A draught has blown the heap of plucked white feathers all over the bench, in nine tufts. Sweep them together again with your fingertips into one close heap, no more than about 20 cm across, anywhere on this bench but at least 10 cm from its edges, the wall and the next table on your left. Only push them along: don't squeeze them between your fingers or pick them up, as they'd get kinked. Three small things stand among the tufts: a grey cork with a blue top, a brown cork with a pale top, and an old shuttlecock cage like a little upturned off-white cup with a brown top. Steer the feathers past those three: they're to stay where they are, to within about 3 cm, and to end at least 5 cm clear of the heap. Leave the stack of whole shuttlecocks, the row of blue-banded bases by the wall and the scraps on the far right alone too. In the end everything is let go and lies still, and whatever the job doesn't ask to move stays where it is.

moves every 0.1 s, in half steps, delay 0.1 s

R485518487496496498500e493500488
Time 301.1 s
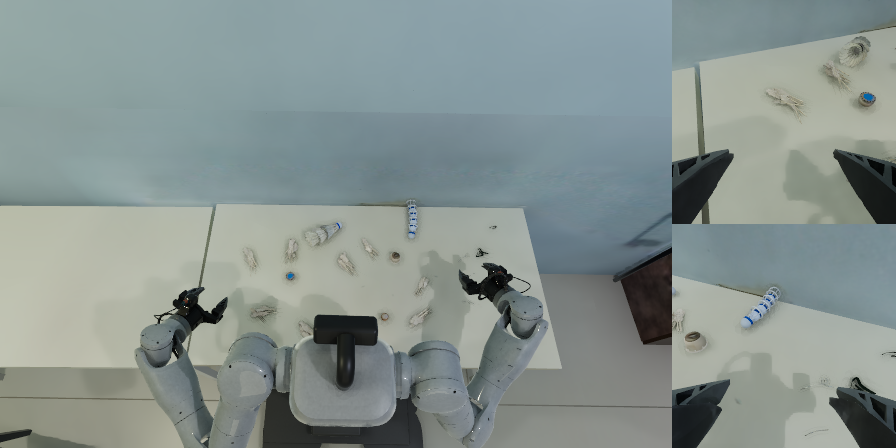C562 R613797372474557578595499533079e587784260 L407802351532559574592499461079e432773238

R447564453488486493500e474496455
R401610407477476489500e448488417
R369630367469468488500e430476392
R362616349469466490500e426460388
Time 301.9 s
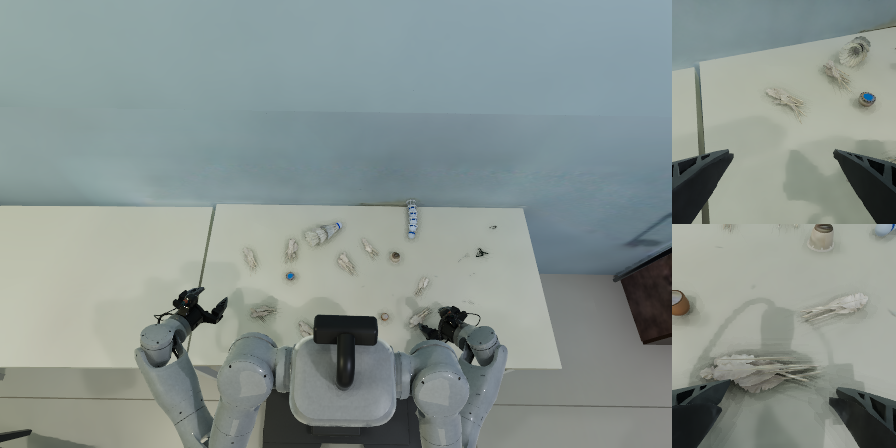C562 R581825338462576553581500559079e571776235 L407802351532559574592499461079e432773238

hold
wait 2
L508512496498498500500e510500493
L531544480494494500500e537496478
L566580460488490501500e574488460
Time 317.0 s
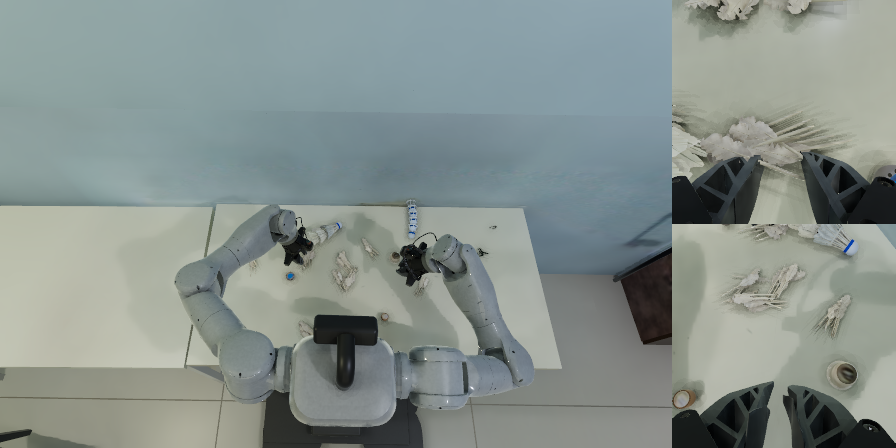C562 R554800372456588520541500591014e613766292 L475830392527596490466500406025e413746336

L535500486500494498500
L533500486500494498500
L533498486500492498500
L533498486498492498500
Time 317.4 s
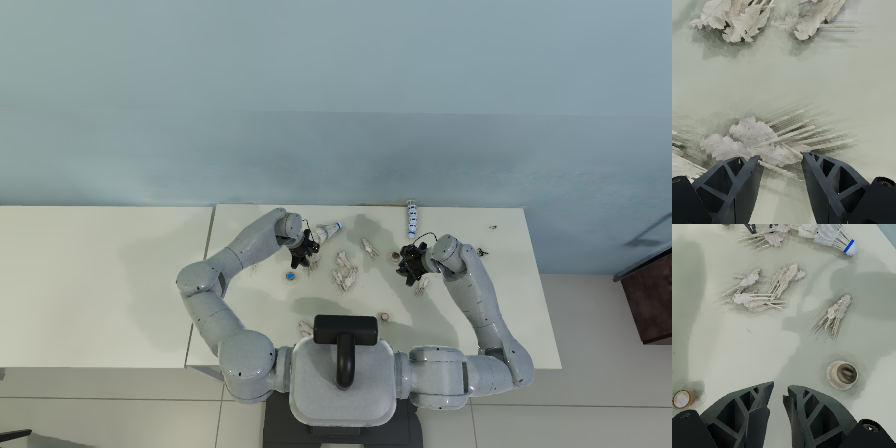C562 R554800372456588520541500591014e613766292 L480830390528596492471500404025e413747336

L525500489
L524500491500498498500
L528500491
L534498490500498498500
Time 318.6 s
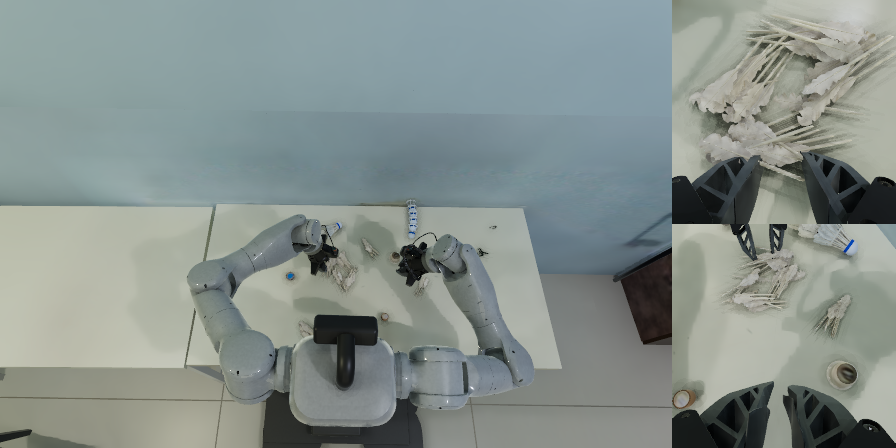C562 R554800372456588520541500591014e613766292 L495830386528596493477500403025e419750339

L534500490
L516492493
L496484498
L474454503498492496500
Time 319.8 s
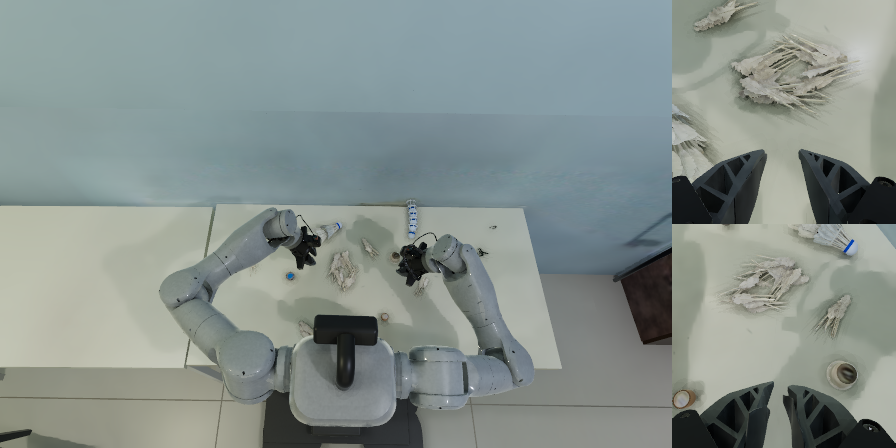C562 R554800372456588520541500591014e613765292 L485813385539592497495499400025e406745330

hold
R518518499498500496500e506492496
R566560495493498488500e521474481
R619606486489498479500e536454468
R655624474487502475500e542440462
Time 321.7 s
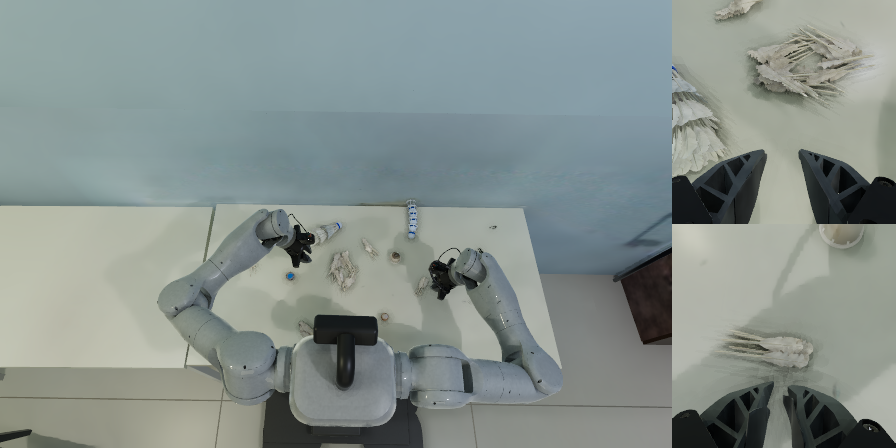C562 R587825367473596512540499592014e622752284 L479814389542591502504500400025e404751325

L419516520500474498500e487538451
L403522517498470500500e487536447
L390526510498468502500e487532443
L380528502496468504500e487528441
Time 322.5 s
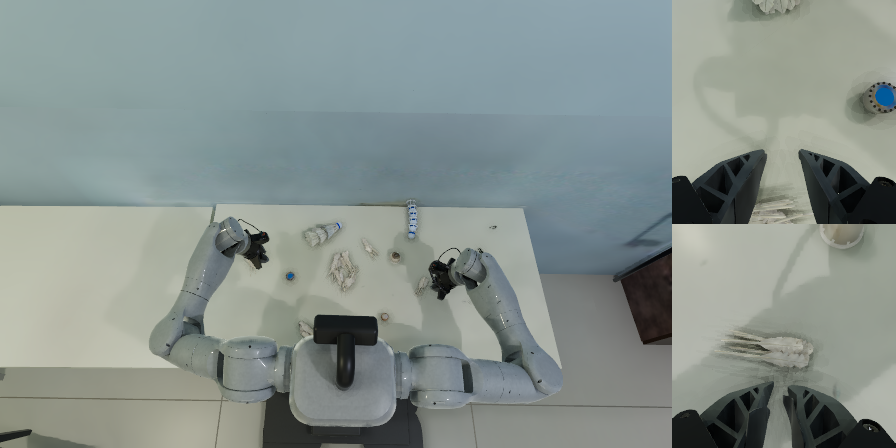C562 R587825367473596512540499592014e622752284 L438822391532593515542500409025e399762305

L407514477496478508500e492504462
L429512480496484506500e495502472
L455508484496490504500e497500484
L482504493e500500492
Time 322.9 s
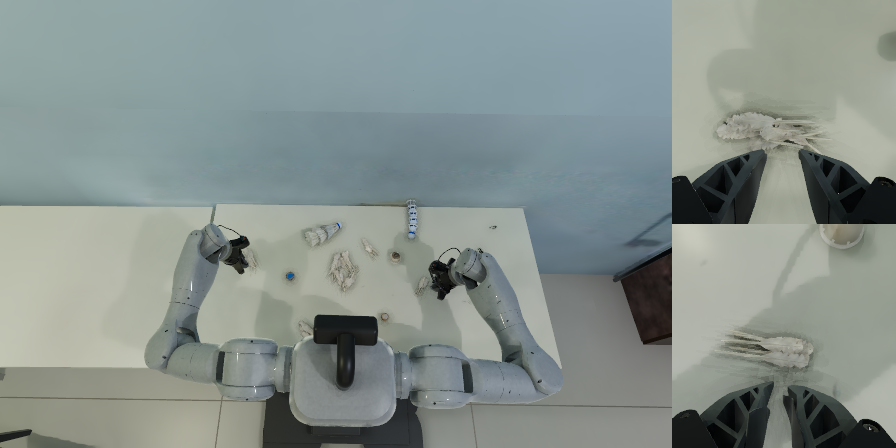C562 R587825367473596512540499592014e622752284 L422825387525595516553500415025e398762298

L494502498
hold
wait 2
R498510500 L500512500
R494522502 L502522504
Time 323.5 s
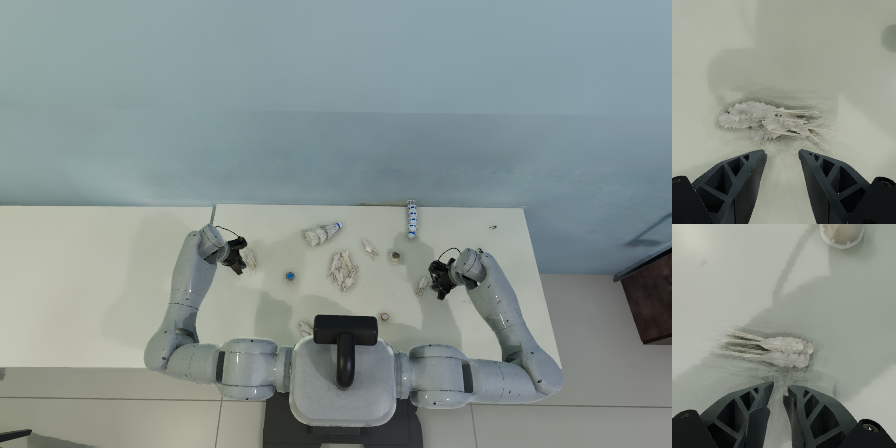C562 R587825367473596512540499592014e621753284 L420825387524596516554500416025e398763298

R492528504 L506530504
R492526506 L506528504e498496504
R486512509500498502500 L515516509500508498500e495488514
R481502511500494502500 L517506513500516500500
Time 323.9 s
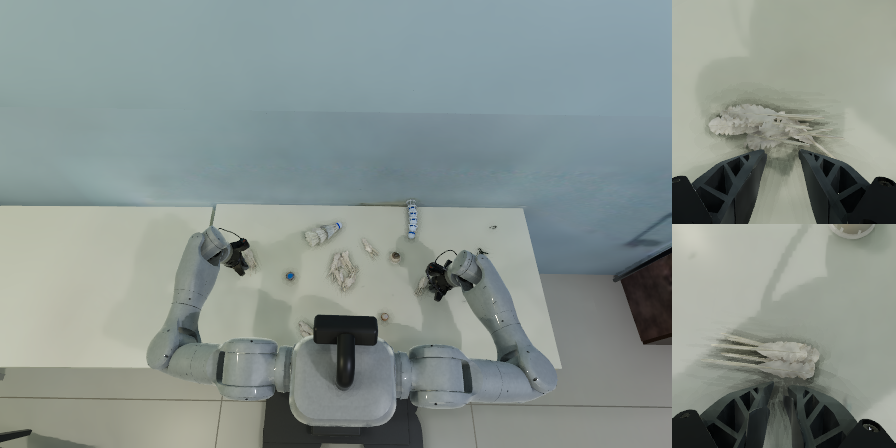C562 R585830368473596512540500592014e620756285 L422830387525596516554500416025e399764299

R477498515502492502500 L523500519500520500500
R475498515502494502500 L525500519500520500500
R484498509 L519498513500512500500
R486496509500492500500 L515498511500520500500e497482524
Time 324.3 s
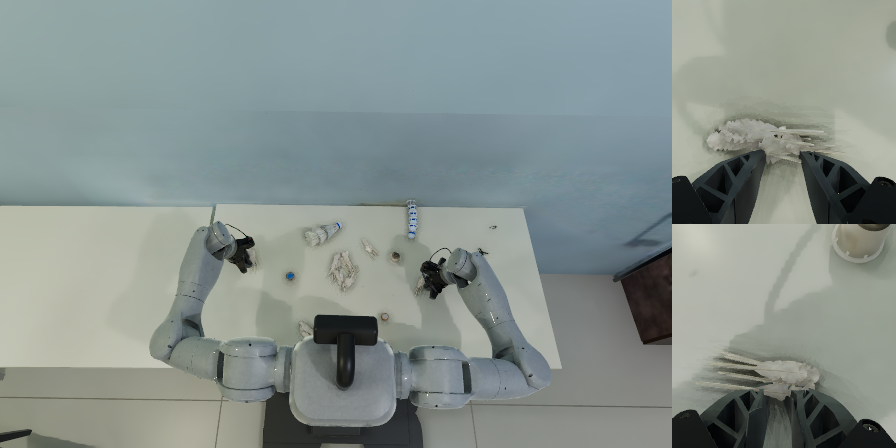C562 R581831370471595511536500593014e618758288 L425831390527596512543500410025e400762304

R484498509500486500500 L517500511500534500500e498476534
R479498511502484502500e499496522 L517500513500540502500
R481498511502486502500e501494520 L523500511500538500500
R492496508500492500500 L518500509500522498500
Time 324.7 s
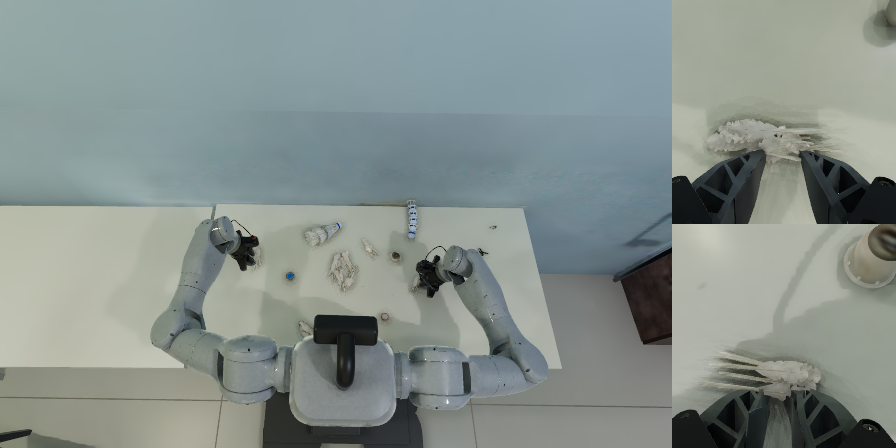C562 R577831371469595509528500596014e617759291 L429830392529596506521500402025e400760310

R490496509500494502500 L518500507500516500500
R482498507502492502500 L524500505500520500500e501482522
R478498507502492502500 L534500506500524500500e501480526
R480498507500492500500 L520500505500518502500
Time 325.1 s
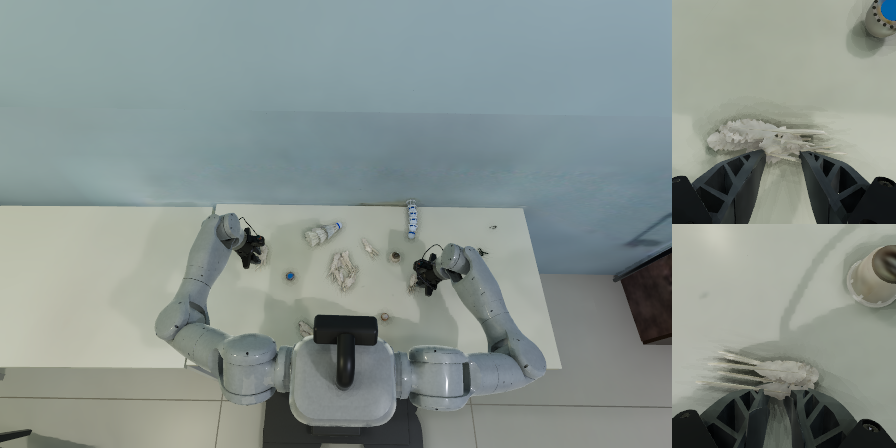C562 R574831372467594508523500597014e617759293 L434831393530595501506500400025e402759315

R480498507e499494516 L522500503502512500500
R480498507500496502500e501492514 L528500501500508500500
R482496507 L534500498500508500500
R480496507502496500500 L536498500500510500500e499484514
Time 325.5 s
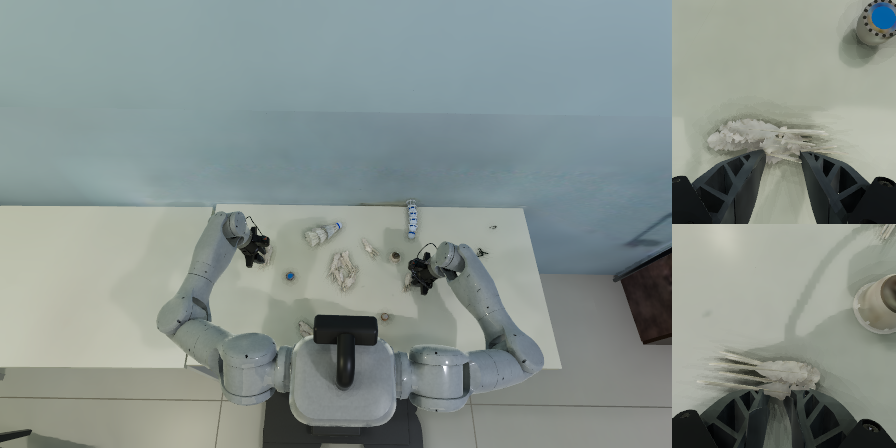C562 R570831373466594506519501598014e616759296 L438831394529596499498500400025e403758317

R476498505 L532500498500510500500e497480514
R476498505500496502500 L528498499500508502500
R476498505 L530500498500508500500
R478498507502496502500 L534498500502508498500
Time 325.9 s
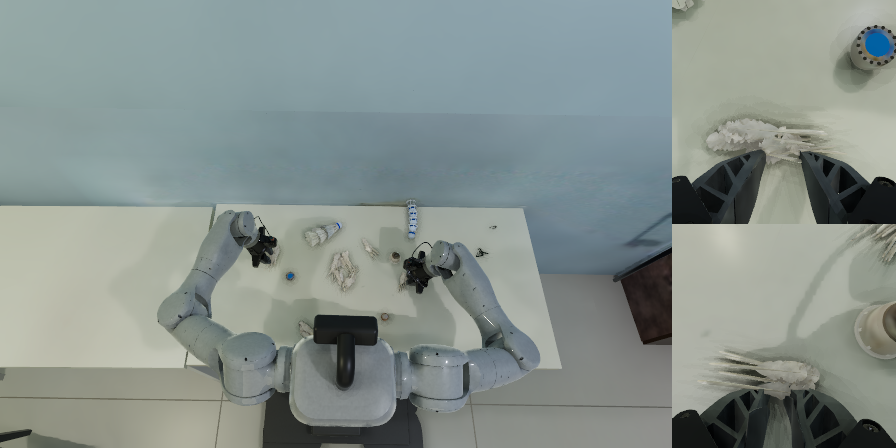C562 R566831374465594506517500599014e615760298 L444831393529596497493499400025e403756320

R484498505e503492512 L524498499502506500500
R484498505e503490512 L524500499e499486510
R484496505 L530500498e501484512
R478496505500498502500 L530498496500504500500
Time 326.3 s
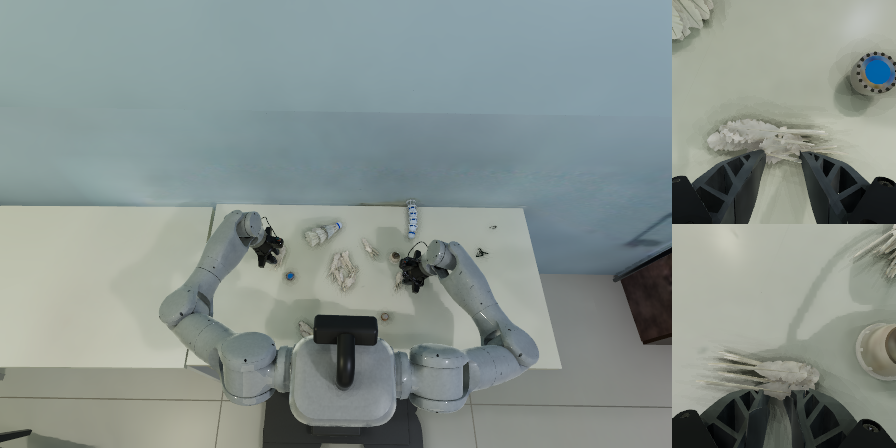C562 R562831375464593505515500599014e614760300 L450831393529596497490500401025e404756321

R476496505 L532498496
R476498505 L536500496
R476498505 L536500496
R476498505502498502500 L534500496e505492514
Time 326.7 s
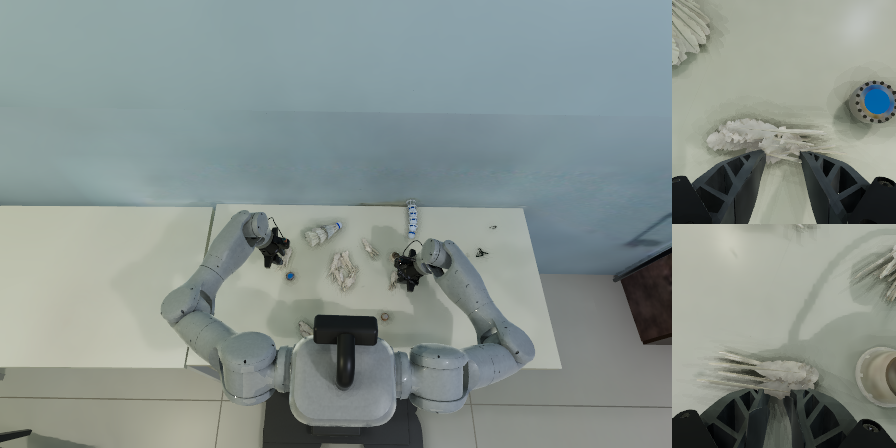C562 R557831375463593505515500599014e613761301 L455831392529596497489500401025e405755323

R476496505 L534500496500504500500e505488516
R484498503 L522498497
R484498503e499494512 L524498499
R482498505e499496512 L530498498
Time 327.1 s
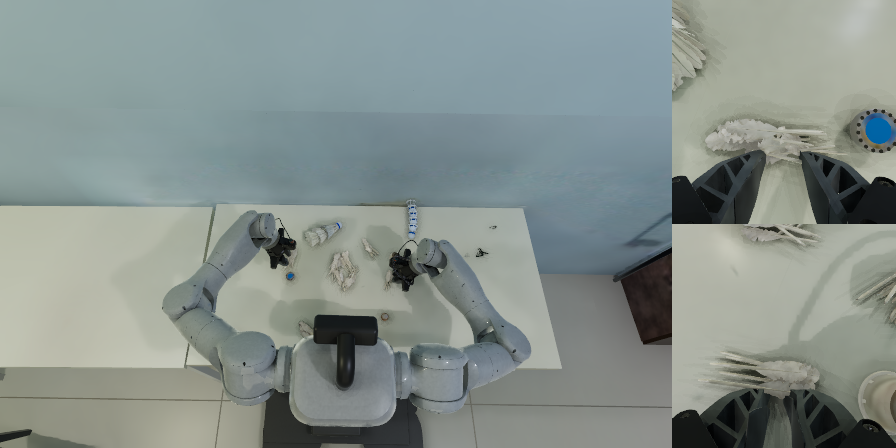C562 R553831376462592505514500599014e611763303 L460831392529596496488500401025e406754325

R478496505500498502500 L536498496
R476496505 L534498496
R476498505 L534500496
R478498505 L534500496e507492514
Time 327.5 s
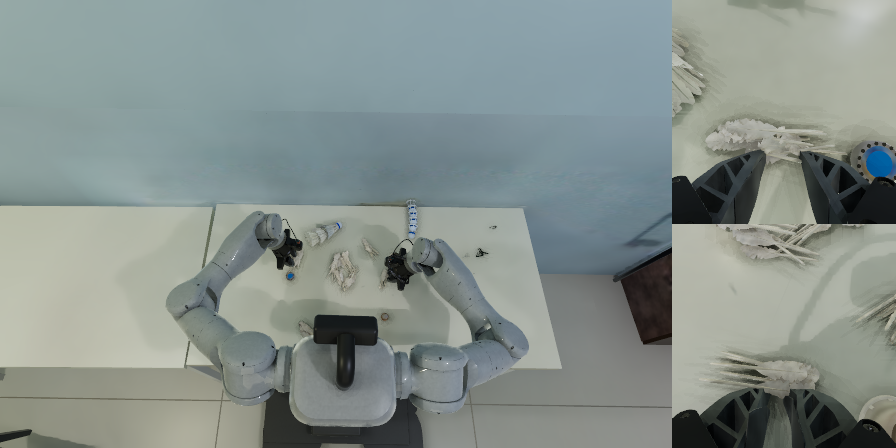C562 R549831376461592505513500599014e610763305 L466831391529596496488500401025e408755326

R478498505 L534500496e507490514
R478498505500500502500 L532498496
R484498503 L526498497
R486498505 L526498497
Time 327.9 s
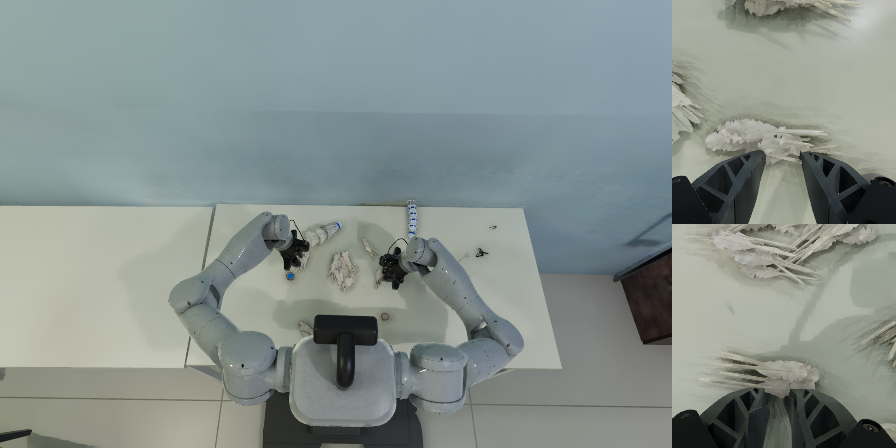C562 R545831377460592505513500599014e609764306 L471831390529596496488500401025e409754328

R482498505 L530498496
R476498505502500502500 L536498496
R476498505 L534498496
R478500503 L532500496
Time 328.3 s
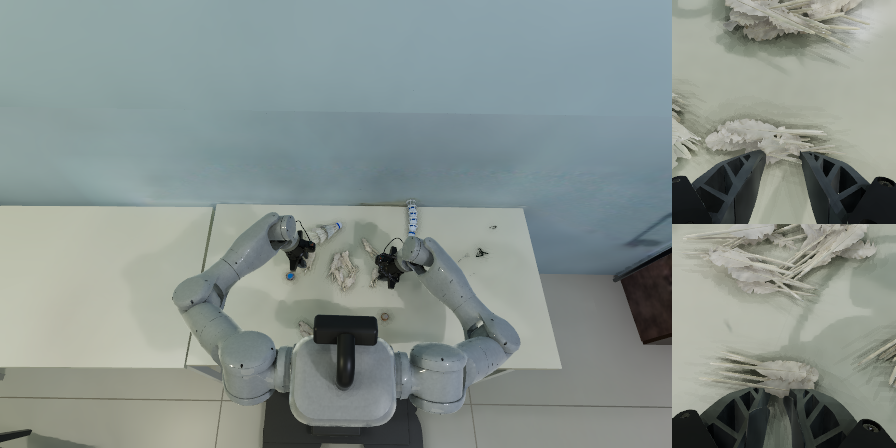C562 R541830378459591505513500599014e607766308 L477831389529596496488499401025e411755330

R476500503 L534500496
R476498505500500502500 L534498496e513494513
R476496507 L534498496e511494515
R486498507 L524498497
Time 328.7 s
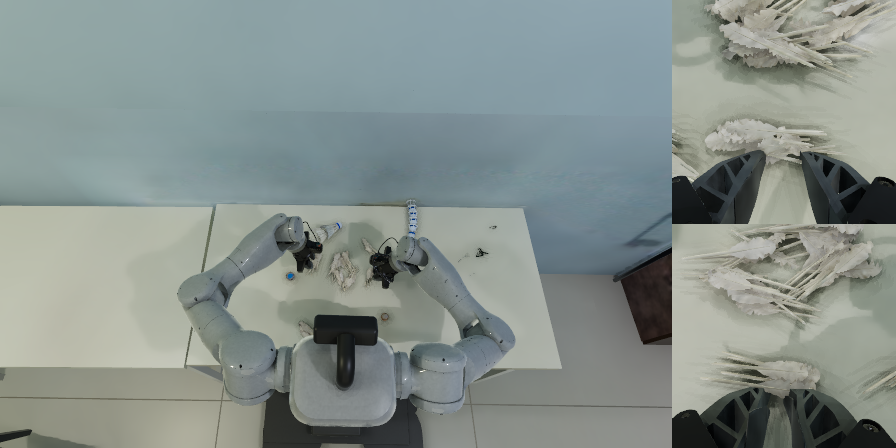C562 R536831378458591505513501599014e604767309 L483831389529596496488500401025e413756332

R486498505 L526498497
R484500505502500500500 L530498496
R478498505 L534498496
R478498505500500502500 L532500496
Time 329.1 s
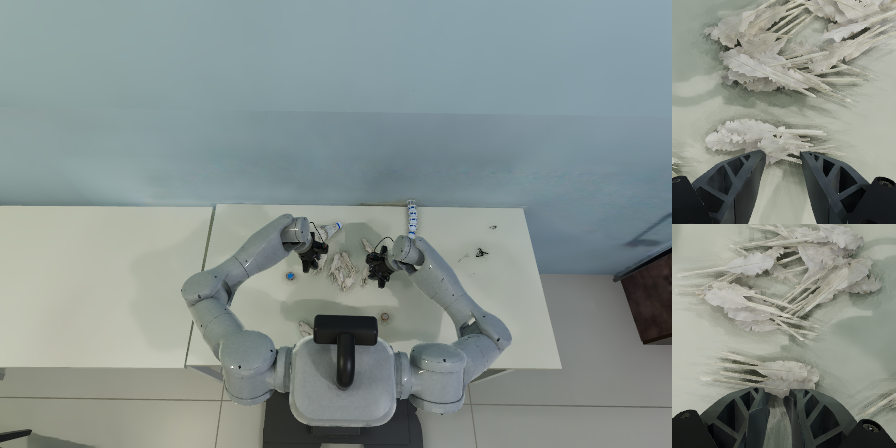C562 R532831379457590505513500599014e603768311 L488831388529596496488500401025e416756333

R476498505 L534500496
R478498505 L534500496
R480498505 L528498497
R498490504 L508490500
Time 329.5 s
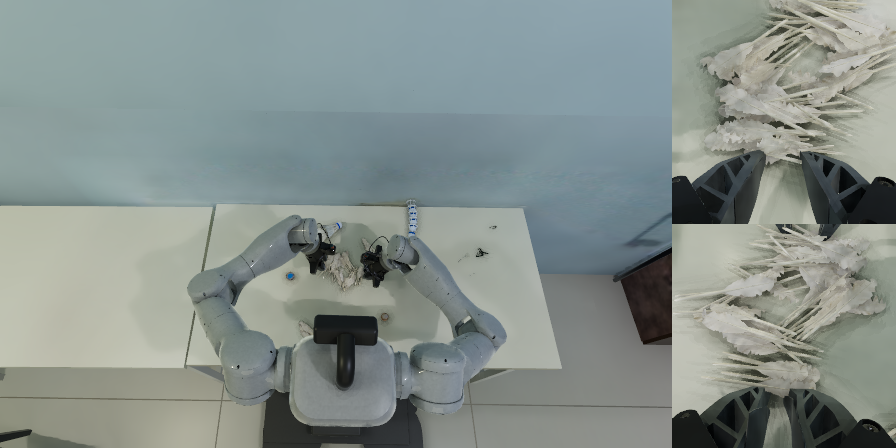C562 R527830379456590505513501599014e601769312 L494831387529596496487500401025e418757335

R512484503 L492484502
R517454517504494500500 L495454488502508498500
R514426533506486500500 L507430472502516498500
R518416569510474497507 L523420443506528496493
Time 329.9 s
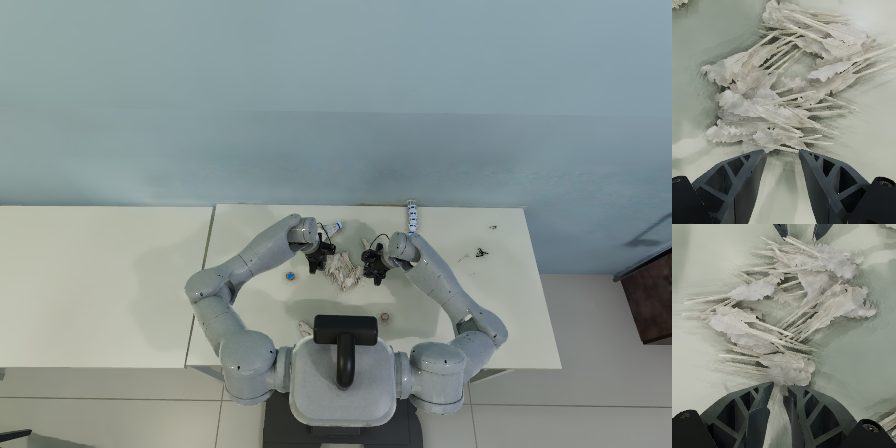C562 R529825380456590504509500600014e601767315 L493825385529596495484500401025e417755335

R525424595510468495507 L528424418506536496493
R528426609512466491500e473424592 L529428402506540496500e472458497
R526424609512466491500e465414592 L529430404506540496500e476454503
R520448569508480492500 L517458443504526500500
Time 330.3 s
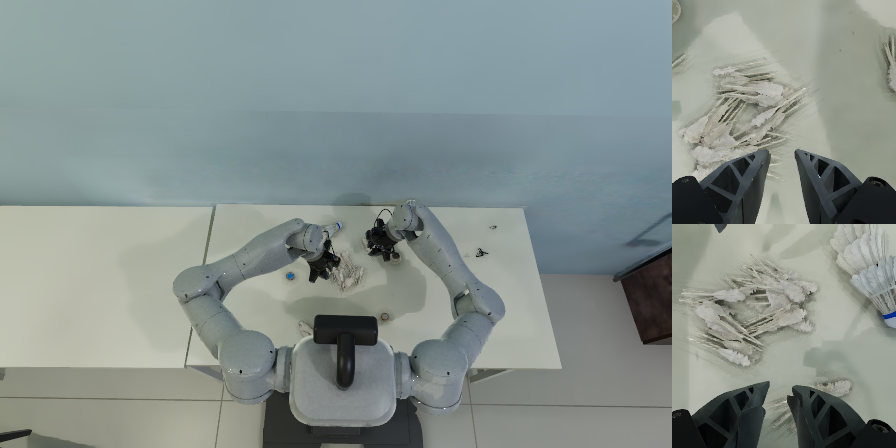C562 R533811397458591499485495599020e598757328 L498810369530595491461504408019e412748334

R507476528 L507486482502510500500
hold
hold
hold
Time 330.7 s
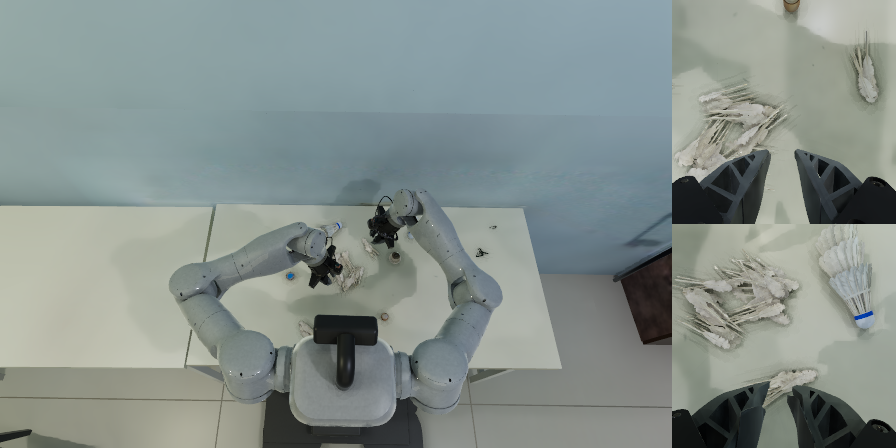C562 R534807402461592499480493598020e594751334 L500807364529595490454505411019e410745335

hold
R500506502500498498500e496500504
R498524508504486492500e483498513
R495546514507472484500e465494526
R495562520509462476500e452490535
R501564524509454472500e442486539
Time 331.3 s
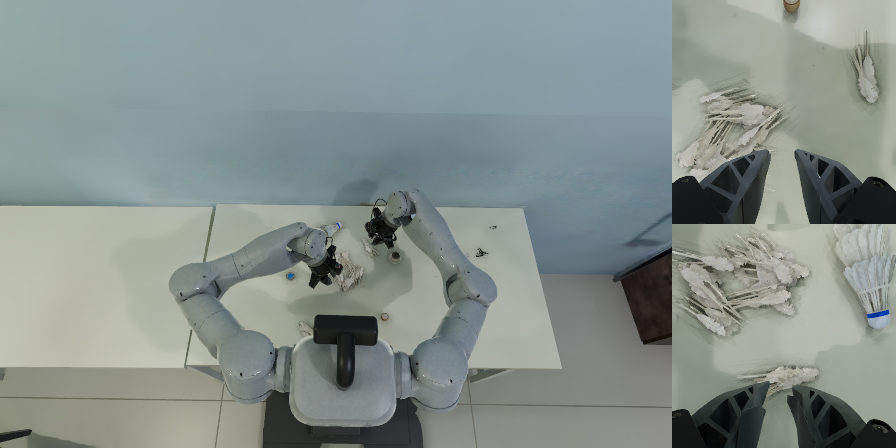C562 R534813404469595497466492594020e590750337 L500807364530595490454505411019e410745335

R507556526508452468500e438484537
R514544529508456470500e444484531
R513528525507464476500e453486524
R513514517503478484500e471488514
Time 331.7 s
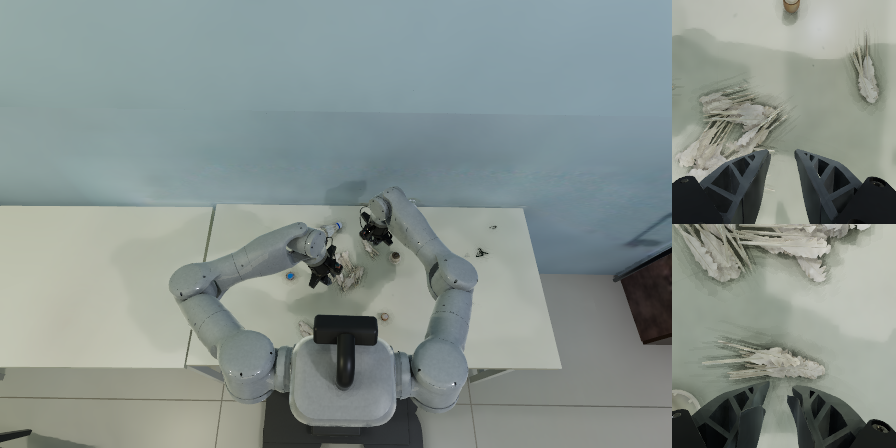C562 R536824409491599496436497577020e580748343 L500807364530595490454505411019e410745335

R506504508502492492500e486494507
R502500504
hold
hold
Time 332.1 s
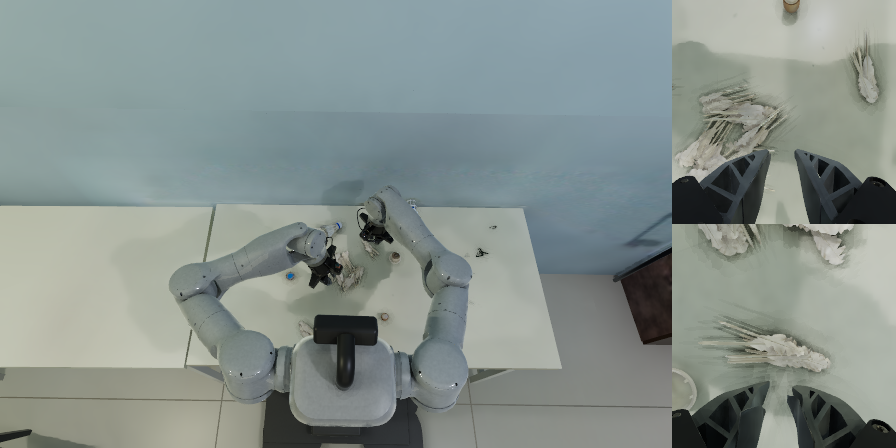C562 R537826411497600496431500573020e577747345 L500807364530595490454505411019e411745335

hold
L509504489500508500500e504500504
L530514466502528500500e521500517
L555528433504556500500e542498534
L567540402504580502500e561492547
L560548381502594504500e575488554
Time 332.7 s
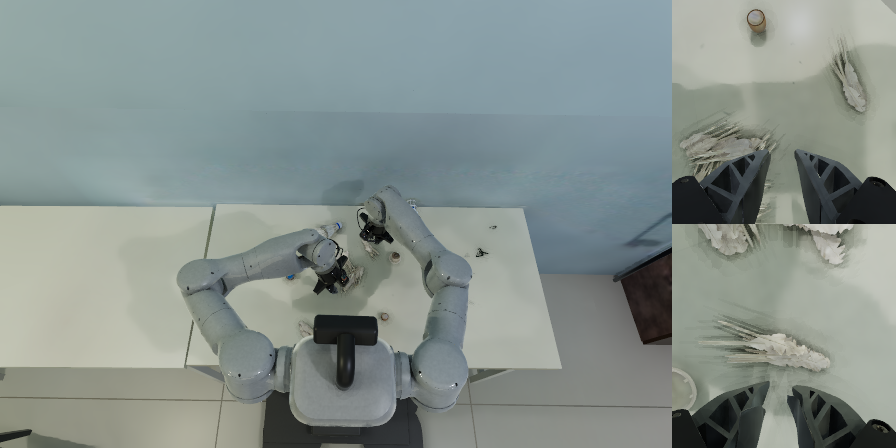C562 R537825411497600497431500573020e577747345 L508811355526595483431506428019e416745339

L537552374502598506500e581482552
L510554381500596508500e578478544
L487548399499588510500e574476536
L474538427499568510500e559478527
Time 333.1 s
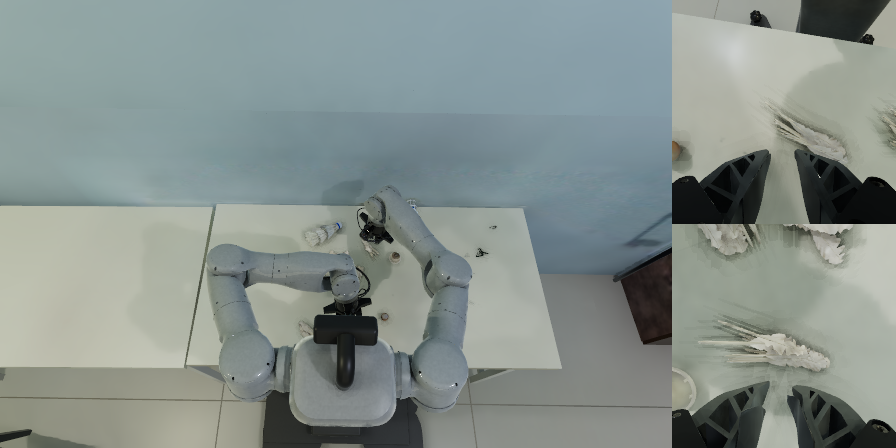C562 R537825411497600497431500573020e577747345 L514821330507596471401504488019e431742348

L478524459500540508500e537484516
L489510487500516504500e516492507
hold
hold
